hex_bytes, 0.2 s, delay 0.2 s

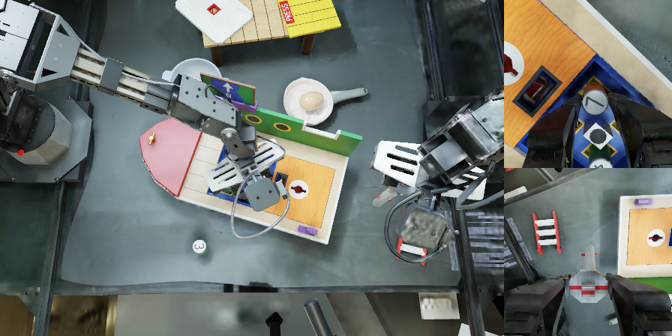R 251 607 159, 0 100 -1, -94 1 33, 38. L 8 776 193, 18 94 -30, -88 2 -47, 26. Camera 825, 1 95 30, 100 -1 0

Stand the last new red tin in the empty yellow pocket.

80080080080080080093880C7FB7F1800800800B76
